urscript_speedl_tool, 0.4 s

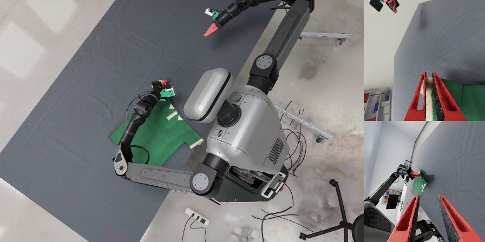R 128 1144 662, -76 38 -53, 4 84 54, 36. L -78 1230 437, 41 53 74, 27 71 -66, 12. Camera 1363, 0 98 19, 100 0 0

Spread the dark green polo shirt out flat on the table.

speedl(in_tool([0.000, 0.000, 0.000, 0.00, 0.00, 0.00]), a=5) # right
rq_move(161) # right
speedl(in_tool([-0.060, 0.031, 0.135, 0.16, -0.09, 0.06]), a=5) # left
rq_move(255) # left
